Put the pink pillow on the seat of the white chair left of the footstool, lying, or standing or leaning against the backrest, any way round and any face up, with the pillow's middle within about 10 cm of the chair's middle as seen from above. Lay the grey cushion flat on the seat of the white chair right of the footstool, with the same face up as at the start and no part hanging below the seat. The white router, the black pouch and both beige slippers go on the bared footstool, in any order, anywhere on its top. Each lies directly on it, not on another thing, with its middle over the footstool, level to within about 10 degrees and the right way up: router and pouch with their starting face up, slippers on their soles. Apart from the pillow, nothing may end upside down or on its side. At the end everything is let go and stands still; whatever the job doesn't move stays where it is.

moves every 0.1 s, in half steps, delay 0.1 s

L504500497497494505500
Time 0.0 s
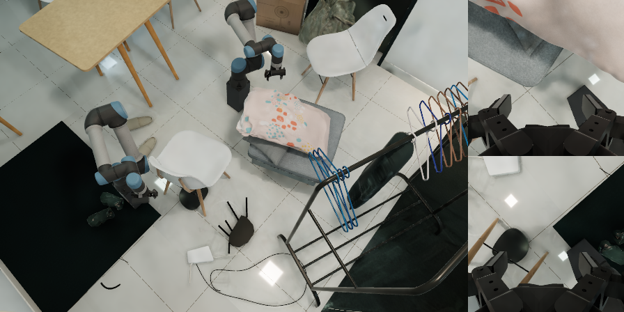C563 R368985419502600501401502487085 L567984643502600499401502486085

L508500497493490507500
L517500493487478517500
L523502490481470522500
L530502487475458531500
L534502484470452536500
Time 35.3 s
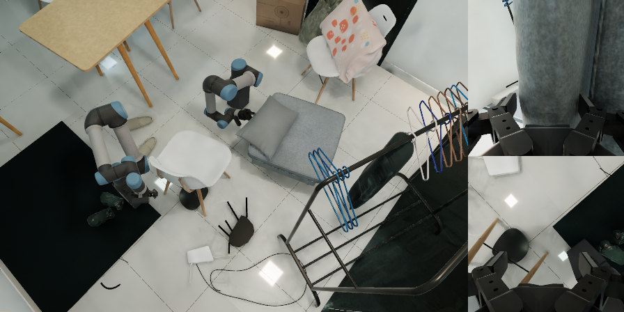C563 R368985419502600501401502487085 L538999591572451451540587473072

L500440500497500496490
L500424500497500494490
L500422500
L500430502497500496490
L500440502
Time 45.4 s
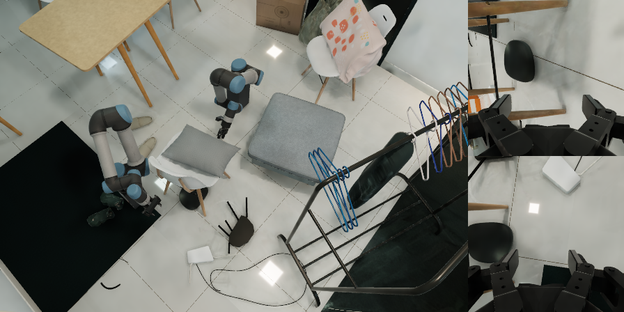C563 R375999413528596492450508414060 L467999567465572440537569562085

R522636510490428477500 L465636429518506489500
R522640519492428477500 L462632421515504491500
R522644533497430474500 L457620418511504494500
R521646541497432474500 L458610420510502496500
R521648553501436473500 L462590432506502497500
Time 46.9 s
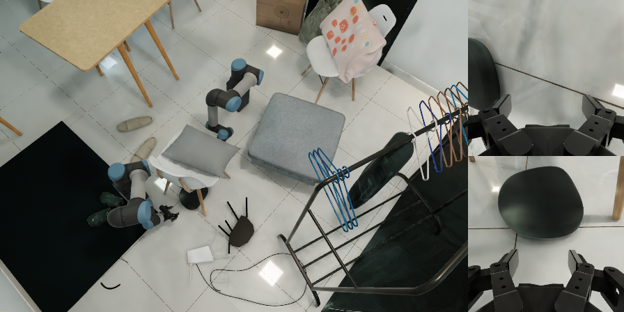C563 R388999441548568555575501434060 L452999539470583453545556569085

R503510506
hold
hold
hold
R505512507505502495500
R510524512510502490500
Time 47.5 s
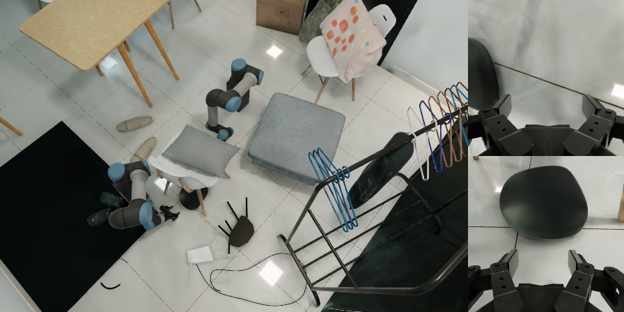C563 R389999442548567557576500436060 L453999539470583453545556570085

R521548525523506480500
R528564530532506472500
R533566537532508472500
R535556537526506477500
R533532539514504487500
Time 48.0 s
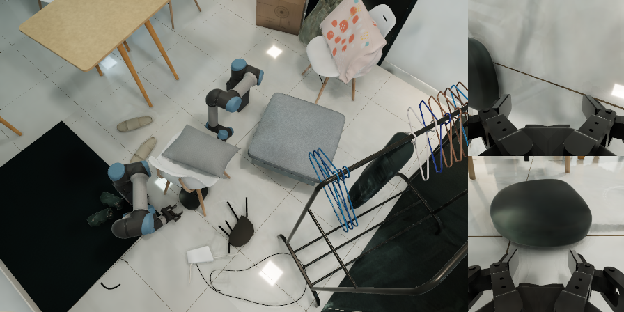C563 R394999448560546565574500432060 L453999539470583453545556570085

R533516539507502495500
R530502545
R529500550
R528500554
R528498554
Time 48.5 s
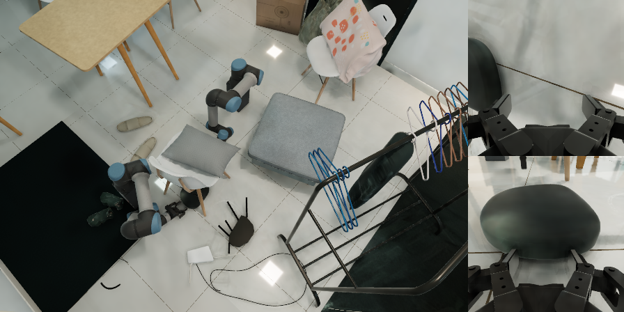C563 R401999458563541566573500431060 L453999539470583453545556570085

R528500554
R528498556
R526500556
R526498556
R526500554
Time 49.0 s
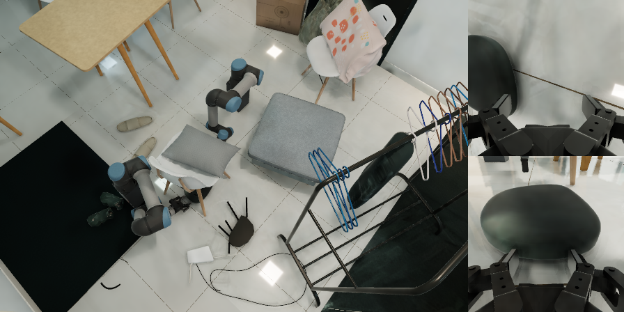C563 R408999469563541566573500431060 L453999539470583453545556570085

R527500552
R518500535
R510500523
R501500508
R501500504
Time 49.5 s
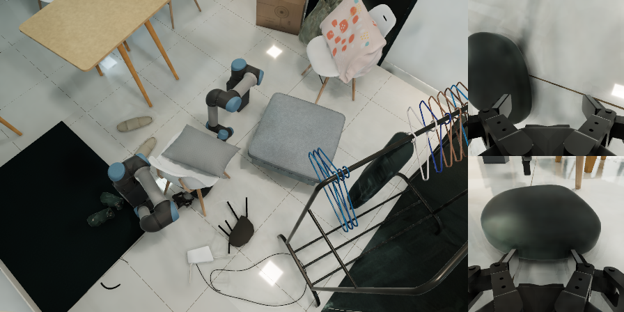C563 R412999478563541566573500431060 L453999539470583453545556570085

hold
hold
L491504485
L483508471
L466516445500496500500
L458520432500492500500
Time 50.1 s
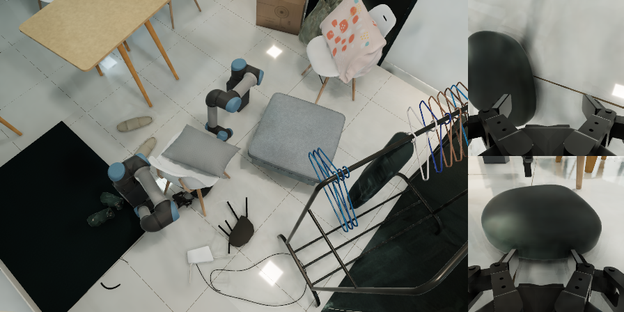C563 R412999478563541567573500431060 L451999535470583453545556570085

L450522423500492500500
L452522423500492500500
L461524440
L472526456
L484524480
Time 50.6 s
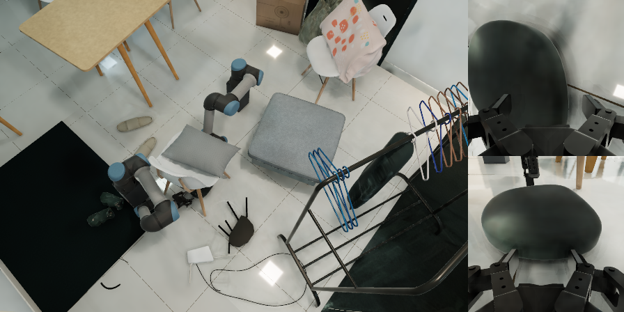C563 R412999478563541567573500431060 L441999520472583452541556572085

L492522489
L498512498
L498506500
hold
hold
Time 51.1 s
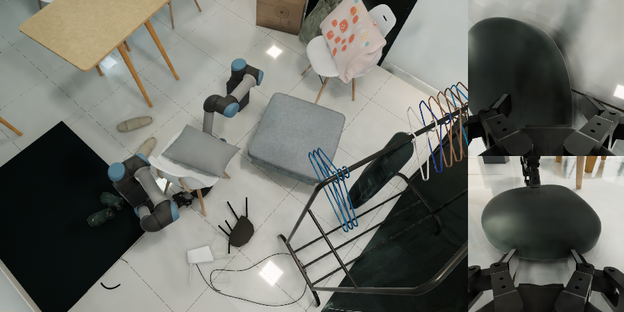C563 R412999478563541567573500431060 L440999518472583452541556572085

L498498498
L495494497
L495494493
L492494489
L489494486
L489496486
L494492491494498503500
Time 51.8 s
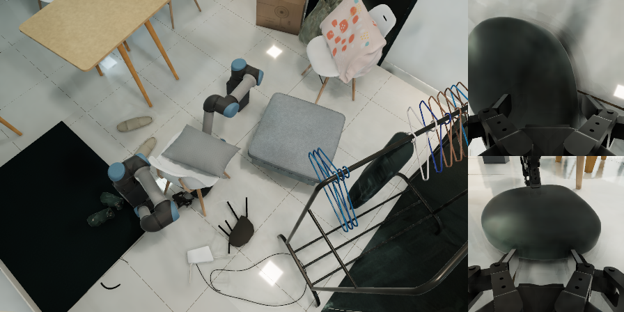C563 R412999478563541567573500431060 L439999516472583452541556572085

L497488496489498506500
L498482500483498509500
L498480500481500509500
L498478500480500512500
L498478502480500512500
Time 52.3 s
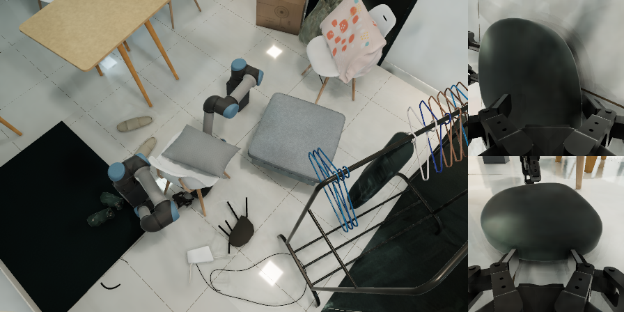C563 R412999478563541567573500431060 L439999515469576443537565567085

L498478502478500512500
L501478504478500512500
L501478504476500512500
L501476504476500514500
L498480502478500512500
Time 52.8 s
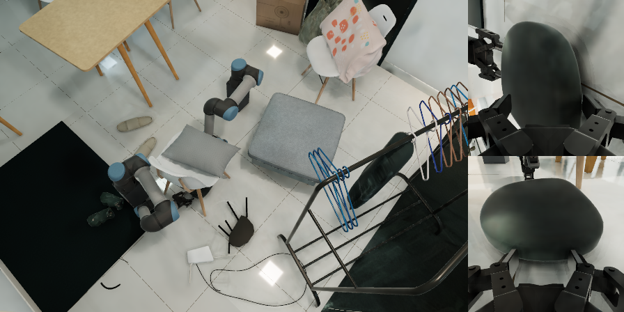C563 R412999478563541567573500431060 L439999516462562432530578554085

L498482502482500511500
L498488500489500506500
L498490498
L497494496
L497494496
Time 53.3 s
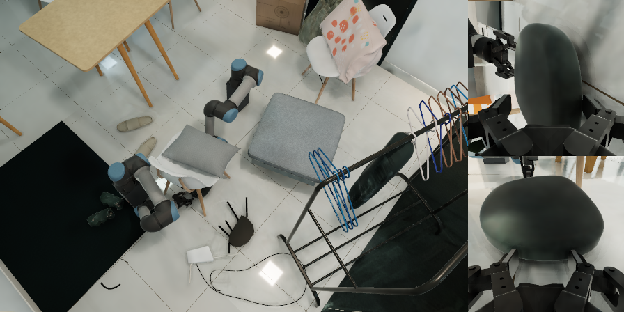C563 R412999478563541566573500431060 L439999517459553426526585547085

L498494498
L498496498
L498496498
L498496498
hold
L498496498
L498496498
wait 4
L495500495
L494502489
L489506484
L489508482
L489510482
L489512484
L491512485
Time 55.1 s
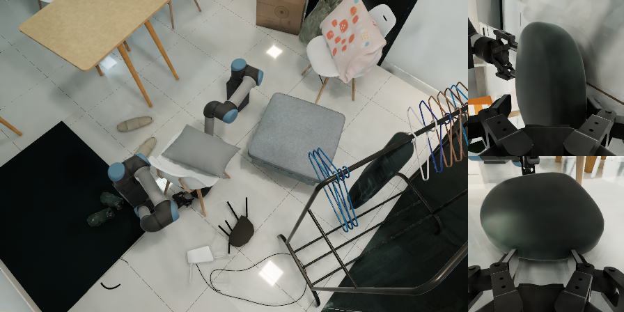C563 R412999478563541566573500431060 L437999513459553426526585546085

L492512487
L497508492
L498506498
L500504502
L500504502
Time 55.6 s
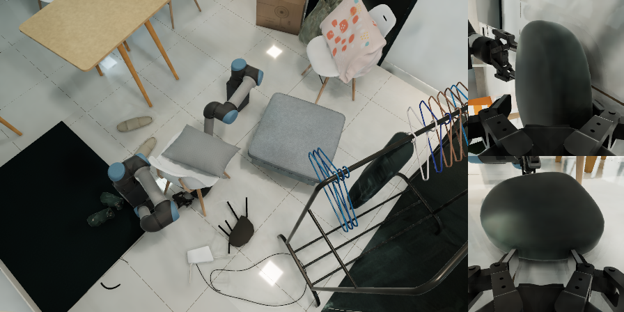C563 R412999478563541566573500431060 L436999511459553426526585546085

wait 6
L500502500500500500460
L500500500500500500460
L500500500500500500460
L500498500500500500460
L500498498500500500460
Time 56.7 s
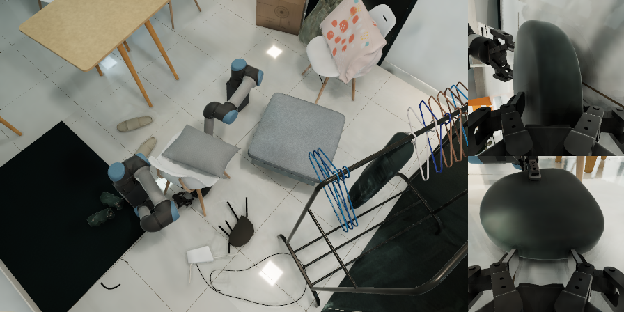C563 R412999478563541567573500431060 L436999511459553426526585546047

L500498498500500500460
L500498498500500500462
L500498500500500500462
L500498500500500500462
hold
L500496498
L500496498
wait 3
L504484511498500500490
L508472523496500503490
